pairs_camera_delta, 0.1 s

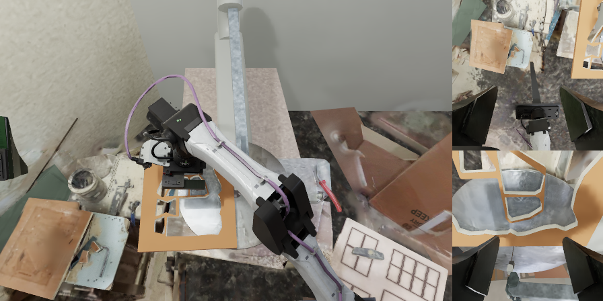R -77 57 786, -17 44 88, -2 -90 45, 87. L -414 31 534, -2 -5 100, 100 -3 1, 87. Camera 1184, 1 -45 -89

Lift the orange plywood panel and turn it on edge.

R: position x=-5 y=+4 z=+0 rotation rx=-0.7 ry=-1.0 rz=-1.3
